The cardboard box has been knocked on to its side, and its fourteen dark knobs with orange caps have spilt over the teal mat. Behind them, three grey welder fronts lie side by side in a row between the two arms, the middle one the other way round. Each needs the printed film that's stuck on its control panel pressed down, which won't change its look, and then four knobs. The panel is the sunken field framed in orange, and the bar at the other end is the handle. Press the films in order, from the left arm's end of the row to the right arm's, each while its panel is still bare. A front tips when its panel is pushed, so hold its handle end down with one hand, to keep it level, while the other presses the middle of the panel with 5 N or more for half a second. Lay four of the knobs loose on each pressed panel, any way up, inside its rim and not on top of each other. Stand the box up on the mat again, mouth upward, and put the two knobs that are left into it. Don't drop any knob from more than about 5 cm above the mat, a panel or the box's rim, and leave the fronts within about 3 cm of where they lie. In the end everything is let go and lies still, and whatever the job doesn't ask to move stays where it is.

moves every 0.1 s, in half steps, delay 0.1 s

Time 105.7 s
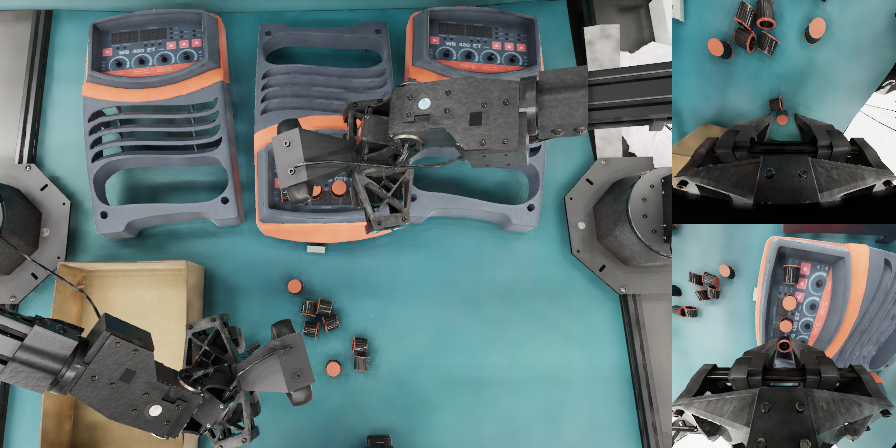C578 R513646291486599499483499598018 L472664230511599504529501404034

R504504499 L497504502
R504504499 L497504502
R504504499 L497502502
R504504499 L497502502
R503502500 L497502502
R503502500 L497502502
R503502500 L497502502
R503502500
R503502500
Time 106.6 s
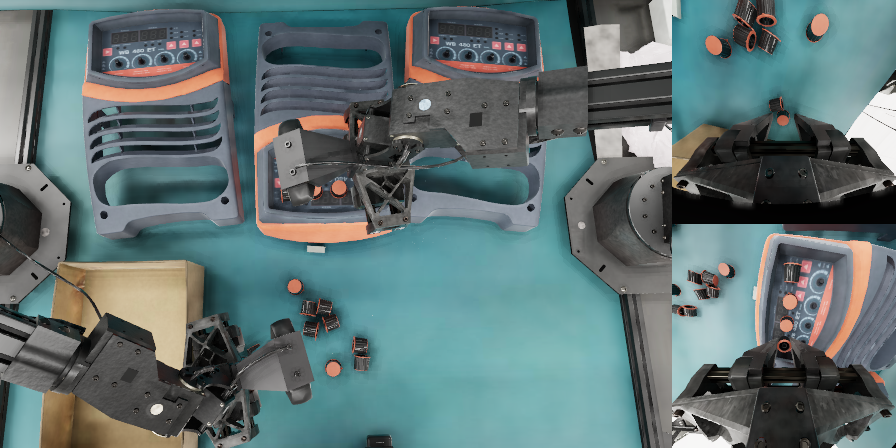C578 R514646291486599499483499598018 L472665231511599505529501404034

R503502500
R503502500
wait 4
R502500499502502499514 L500498500500500500474
R499500498500502500514 L500498500500498500474
R499500498500500500511 L502498499500500500485
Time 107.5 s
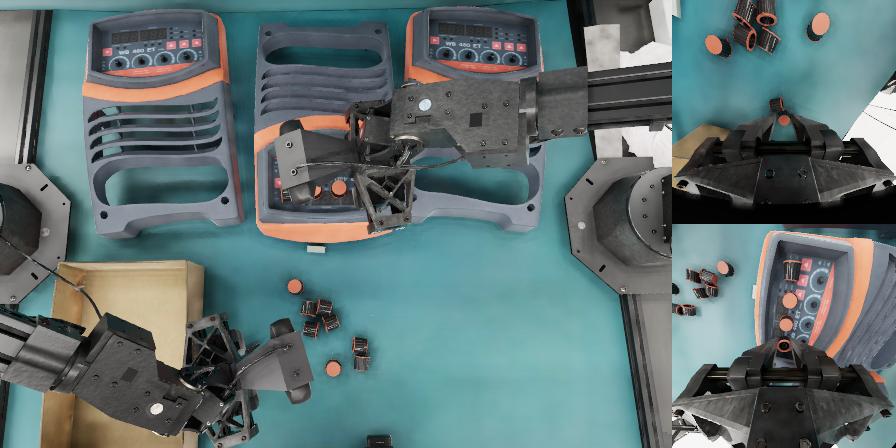C578 R514646292487599499483499598029 L472665231511599505530501404020

L502498499500500500489
L502498499500500500489
L502498499500500500489
hold
R499474498 L502474499
R500452500 L502448499
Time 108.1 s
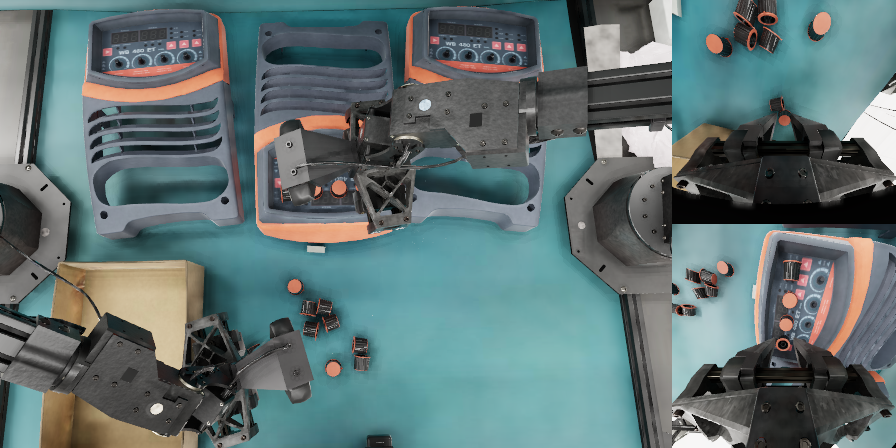C578 R514646292487599499483499598031 L471665231510599505530502405020

R505410496500498503500 L505406496499498498490
R508378494501494504500 L510374493496496495490
R531408482500492507500 L508376501498496494490
R553452471500492507500 L504392512498496497490
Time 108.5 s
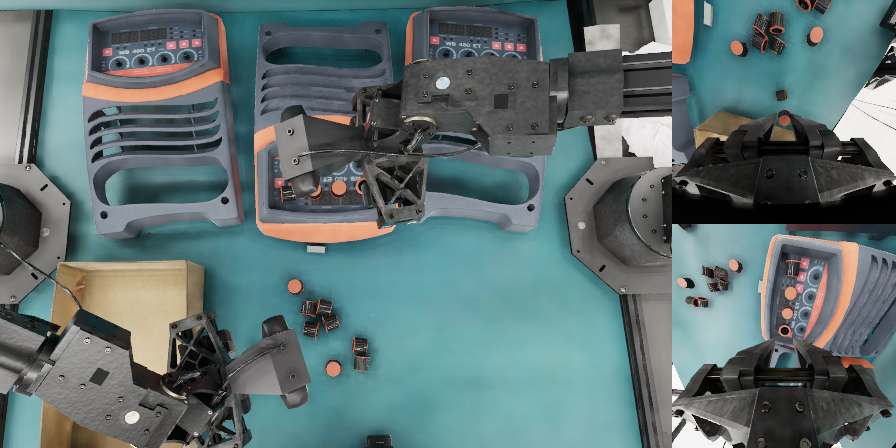C578 R517633291488599498481500598031 L470649232509599506532503405020

R569484462501490504500 L504404519498496497490
R551494468500492503500 L506432515
R550498471500494503500 L503454538498496497490
R561502468500494503500 L498466558498496497490
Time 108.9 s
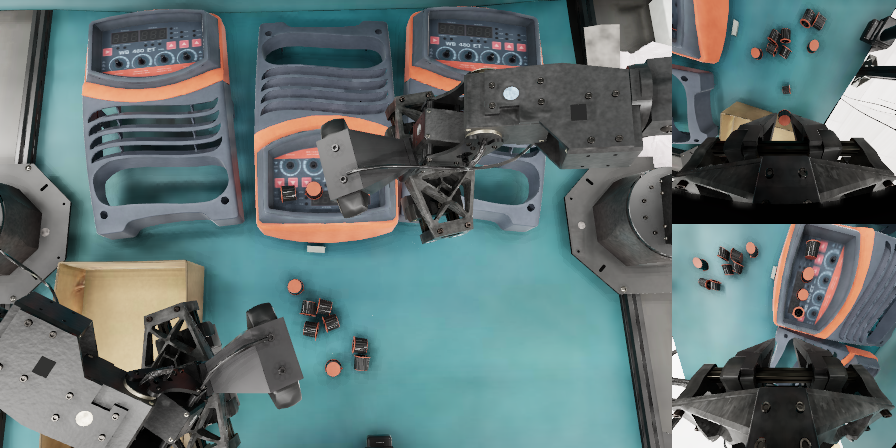C578 R527632285487599498477499597031 L470637235509599506534502406020

R572504460500492503500 L494470579498494497490
R550502471 L495480561
R538506460500494503500 L492488560500496500490
R535512447501492502500 L488494568500496500490
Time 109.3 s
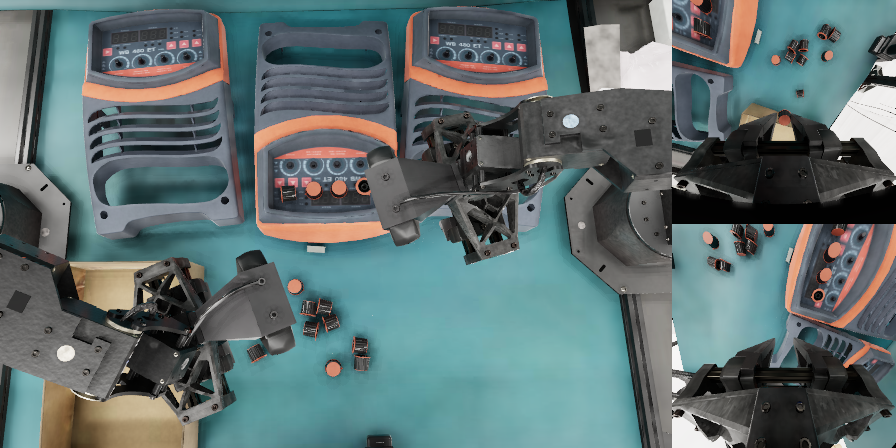C578 R537633280487599497473499596031 L468634246510599506536502407020

R539516434501488502500 L485496581
R529510452500492500500 L492496563
R500510453498494501500 L491496561500496500490
R475514446500492503500 L490498567
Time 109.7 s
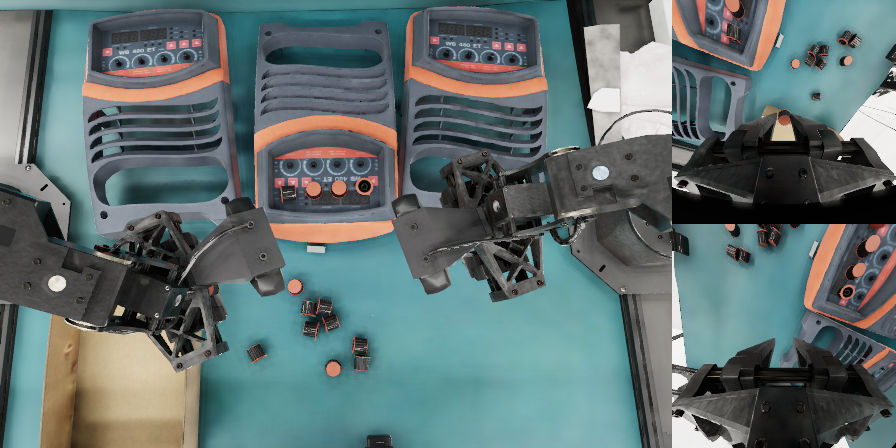C578 R542635270486599496468499595031 L466633257510599506538502408020

R462518431501490502500 L487496581499496498490
R465510446501492502500 L493498562
R457508452500494503500 L492498560499494498490
R445508451500494503500 L488498565
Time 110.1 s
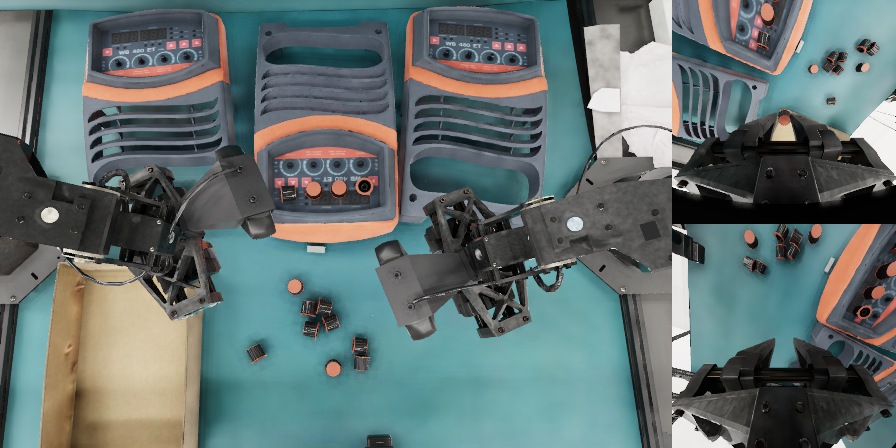C578 R535638260487599495463499593031 L463633270510599506540501409020

R436510443500494503500 L487498581500496500490
R452508455 L490498564
R451506457500494503500 L491498561500496500490
R442508451500494503500 L490498567500496500490
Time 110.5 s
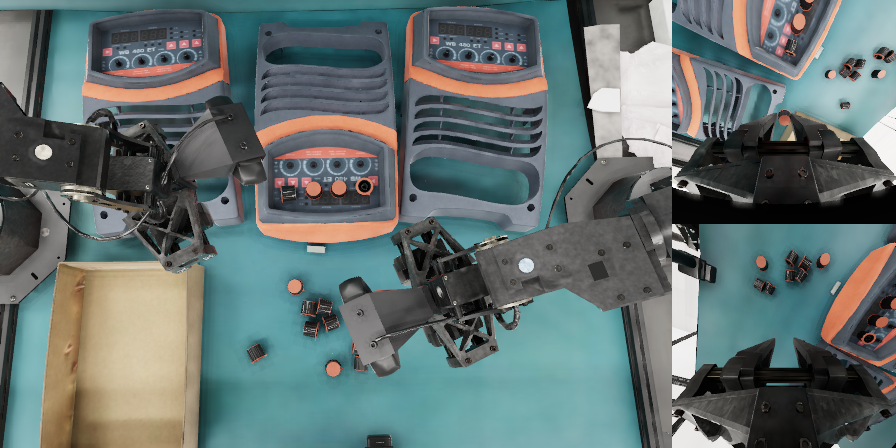C578 R527641252487599495460499592031 L461633282510599506542501409020

R436508443500494503500 L487500581
R452504455 L491500561
R452504455500496503500 L491500561497494500490
R445506449500494503500 L490498567
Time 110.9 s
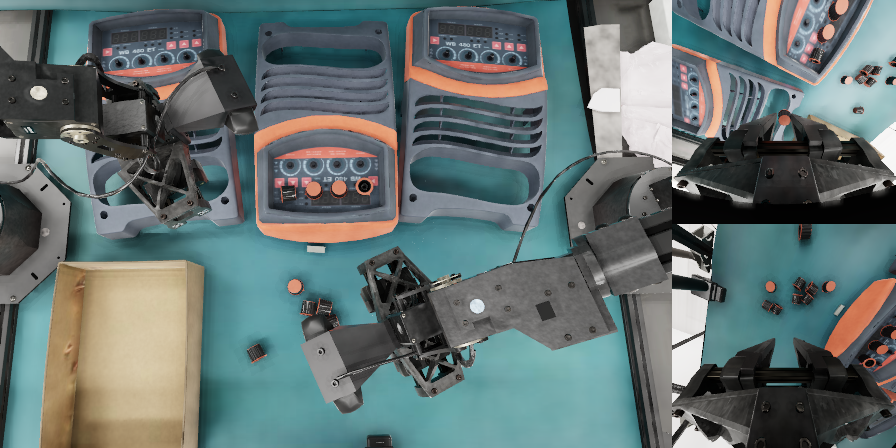C578 R519643245487599494458499591031 L459632292510599506544501410020

R437508442500492503500 L487498581500494500490
R454502454500494503500 L493498562
R458506459 L494498559
R455512459500496503500 L494496569499498498490
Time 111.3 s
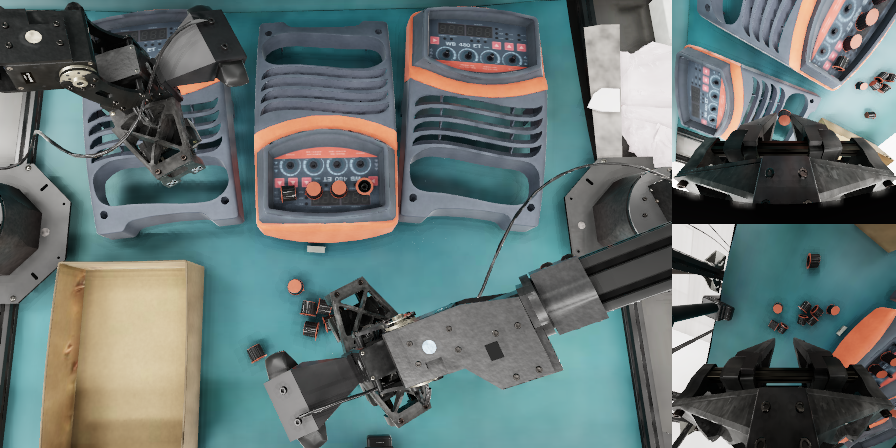C578 R511646238487599494454499589031 L457632303509599506546501411020

R449516453500494503500 L494494586499494498490
R463508463 L497496567499494498490
R478508477 L499496563499496498490
R487510485 L496496570499496498490
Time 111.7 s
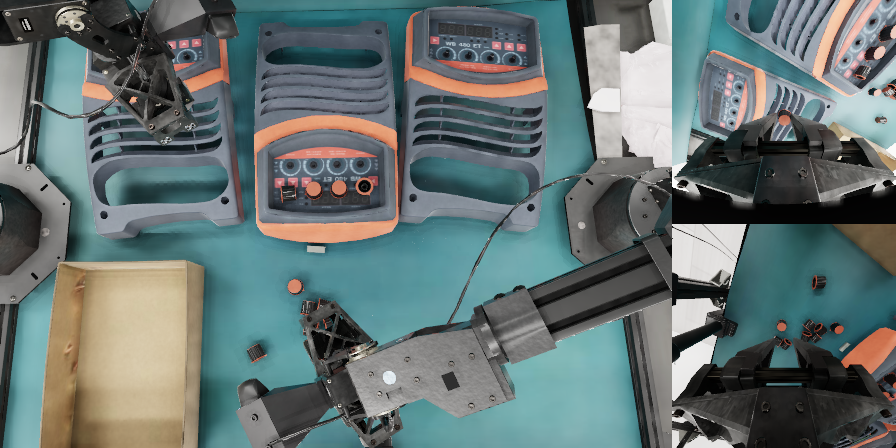C578 R505650232487599494453499588031 L454632315509599506548501412020

R489514488 L493496585
R489506488 L497496567
R491498492 L498498566500496500490
R494492492 L499496573500496500490
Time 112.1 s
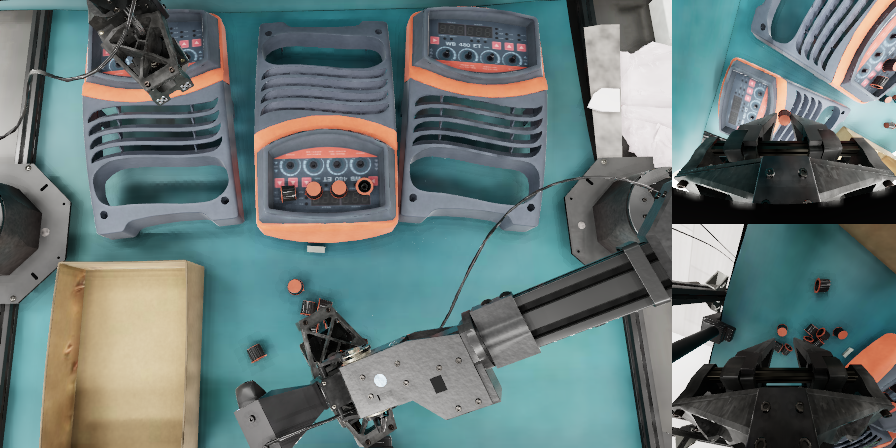C578 R504653232487599494453499588031 L453631326509599506550501413020

R494490492 L493496585
R495490494 L492496568
R495488494 L497502560499496498490
R495488494 L500506554
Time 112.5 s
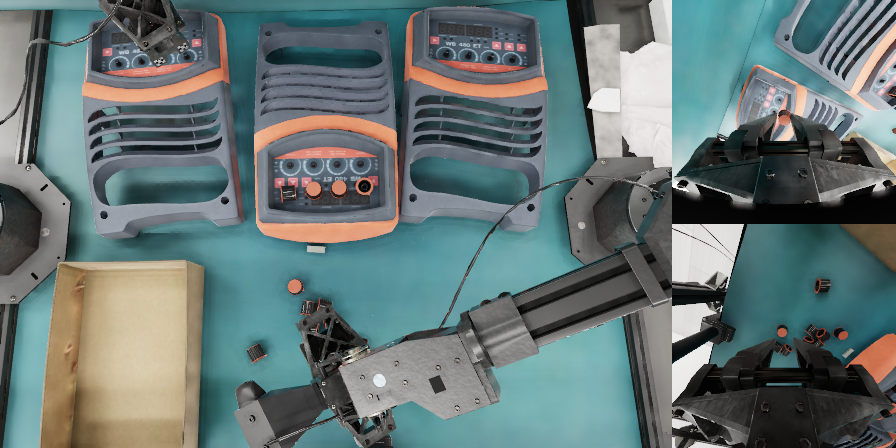C578 R504653232487599494453499588031 L451631338509599506552501414020

R495488494 L499506556499496498490
R495488494 L499504550
R495490494 L501504542
R495490494 L502502530
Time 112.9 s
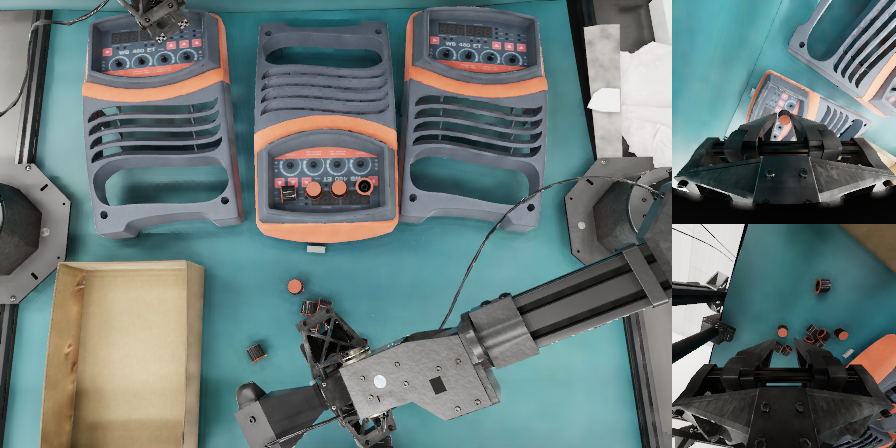C578 R504653231487599494452499588031 L449633345508599506553500415020

R498492497 L504506522
R496492498 L505510514
R496492498 L505512514
R496492498 L504516512
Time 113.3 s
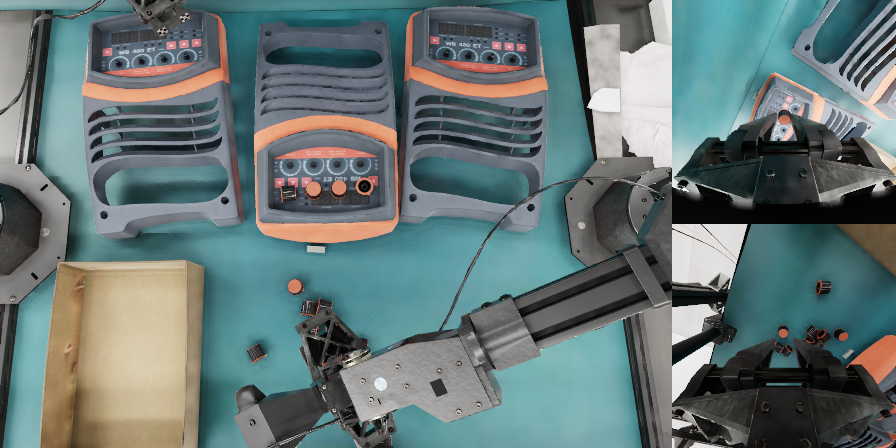C578 R504653231487599494452499588031 L450634347509599506553500415020

R499494498 L503520510
R499494498 L500520507
R499494498 L499514506
R499494498 L501510504
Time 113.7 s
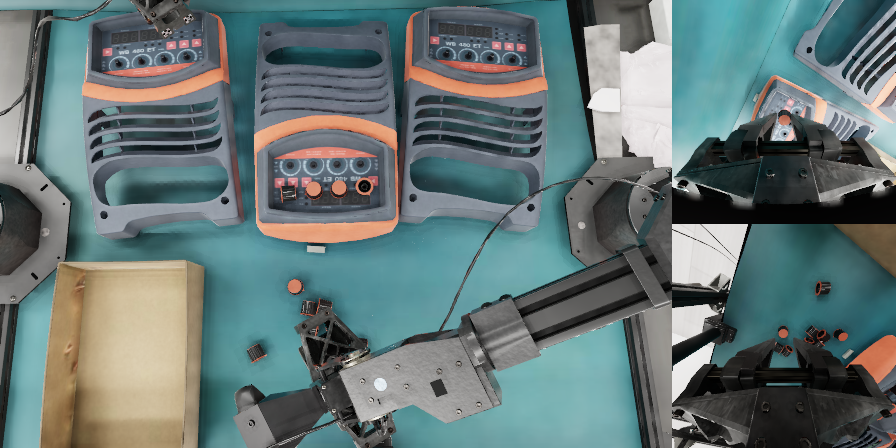C578 R504653231486599494452499588031 L450636348509599506553501415020

R499494498 L501508504
R499494498 L500508503
R499494498 L500506503
R499494498 L501506504
R498496501 L501506504
R498496501 L501506504
R498496501 L501506504
R498496501 L501506504
R498496501 L500502503
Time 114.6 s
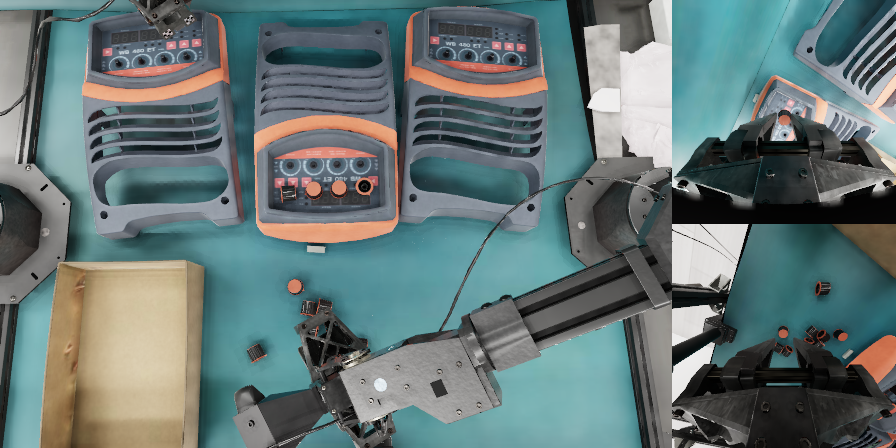C578 R504653231486599494452499588031 L450637348509599506553500415020

R500496500
R500496500
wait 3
R500518500 L501514502
R500536500 L501524502
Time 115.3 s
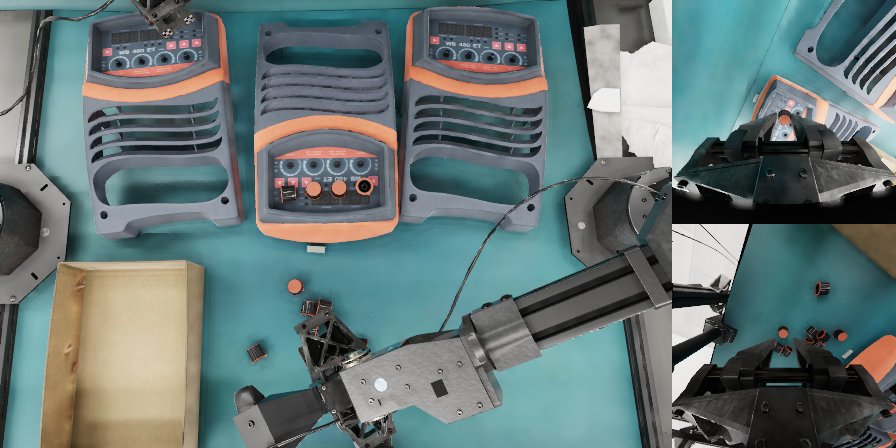C578 R503652231485599493452499588031 L450637348509599506553500415020

R503542500 L500526500
R507550502 L499526498
R510554503502500493500 L499524498
R511554505502500493500 L499524498
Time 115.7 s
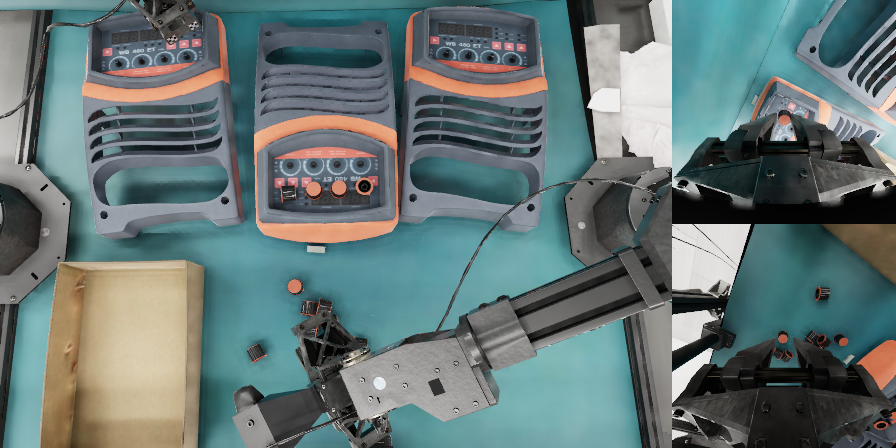C578 R502656230483598492452499588031 L450641348509599506553500415020

R511546505502498493500 L499518498
R512544506502498493500 L499516498
R512544506502500493500 L499516498
R512544506502500493500 L499518498
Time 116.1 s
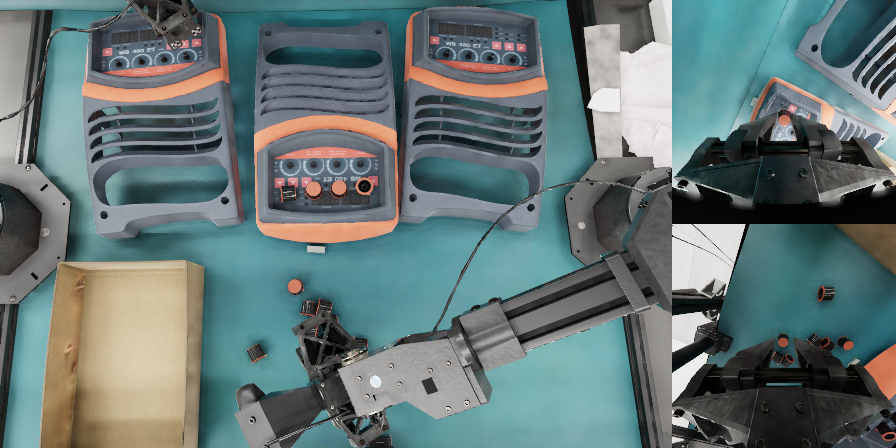C578 R502659230483598492452499588031 L450644348509599506553500415020

R512544506502500493500 L499516498
R512540506502500493500 L499512498
R512534506502498493500 L498508497
R512530506502498493500 L499504498
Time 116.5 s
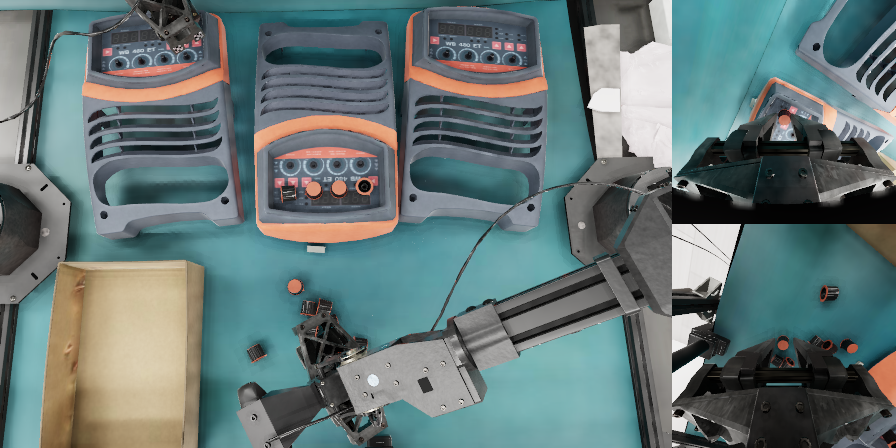C578 R502661230483598492452499588031 L450645348509599506553500415020

R512528506504500495500 L499504498
R512528506504500495500 L499504498
R512528506502498493500 L499504498
R514528505502498493500 L498504497
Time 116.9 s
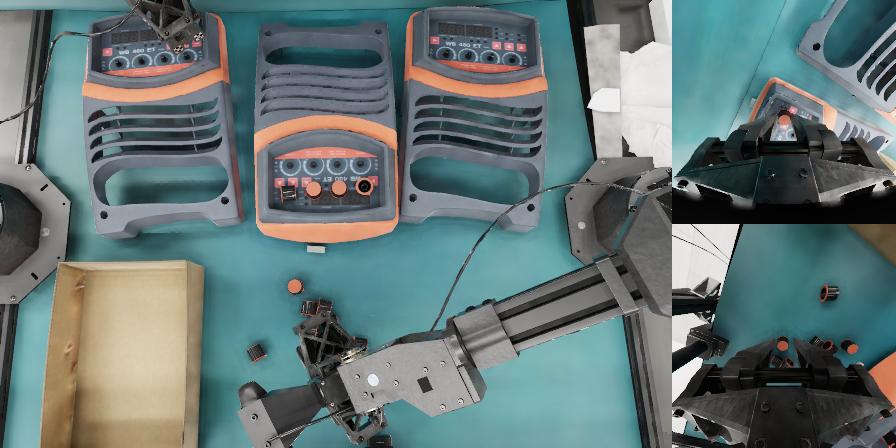C578 R502661230483598492452499588031 L450645348509599506553500415020

R514526505502500493500 L498504497
R514528505502500493500
R514528505502498493500
R512526506502498493500
R512526506502500493500
R512526506502500493500
R512526506504500495500
R512526506504498495500
R512526506502498493500
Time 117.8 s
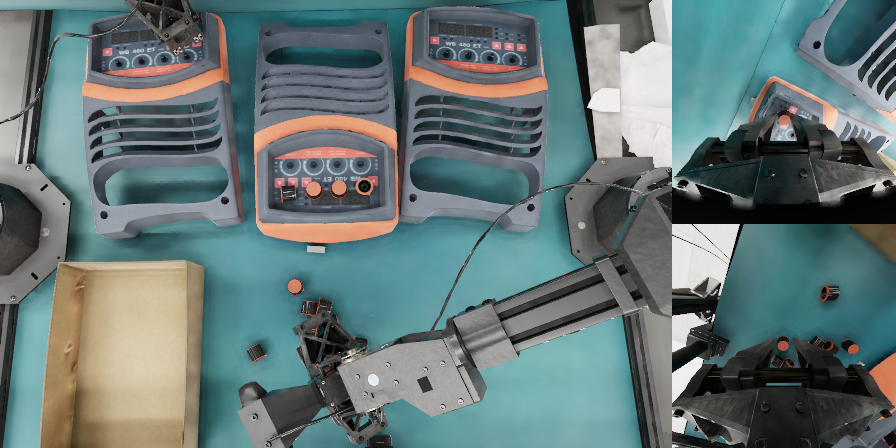C578 R502662230483598492452499588031 L450646348509599506553500415020

R512526503502500493500
R514526505502500493500
R512526506502498493500
R512526506502498493500
R512526506502500493500
R512526506502500493500
R512526506502500493500
R512526506502498493500
R512524506504498495500
R512526506504498495500
R512526506502500493500
R511524505502500493500
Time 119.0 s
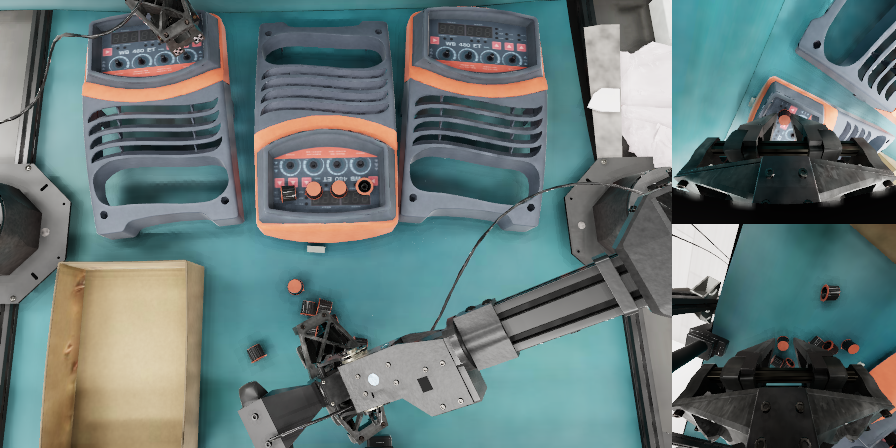C578 R502662230483598492452499588031 L450646348509599505553500415020

R511524505502498493500
R511524505502498493500
R511524505502500493500
R511524505504500495500
R511524505504498495500
R511524505502498493500
R510524503502498493500
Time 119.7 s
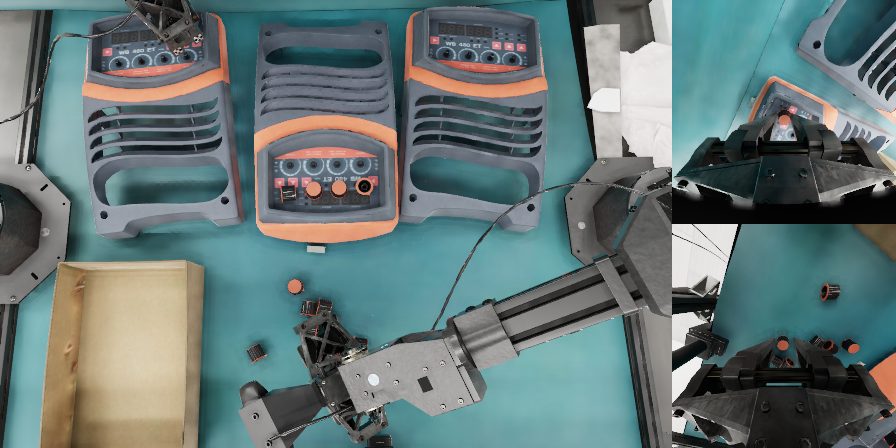C578 R502662230483598492452499588031 L450646348509599505553500415020

R510522503
R510522503
R507522502
R507522502
R510522503
R510522503
R507520502
R507520502
R507520502
R507520502
R507520502
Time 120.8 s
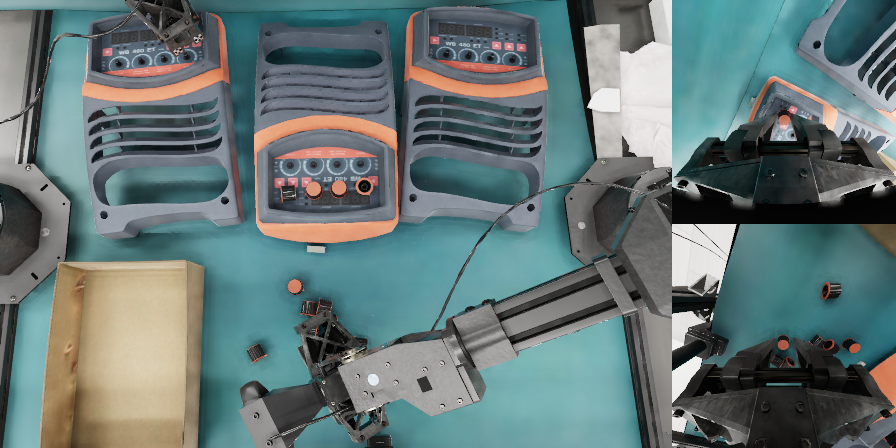C578 R503663230484599493452499588031 L450646348509599506553500415020

R507516502
R506514501
R506514501
R506514501
R506514501
R506514501
R504510502
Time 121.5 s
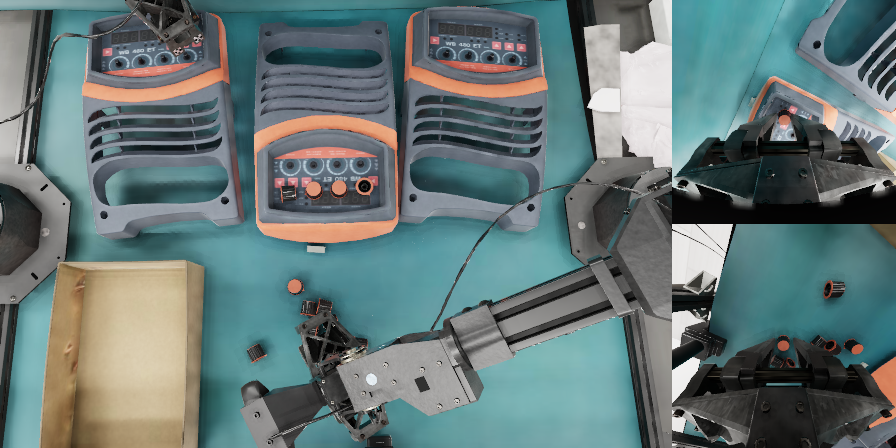C578 R503664231485599493452499588031 L450646348509599506553500415020

R504508502
R503504500
R503504500
R503504500
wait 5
R501502502500500500477 L500500500500498500514
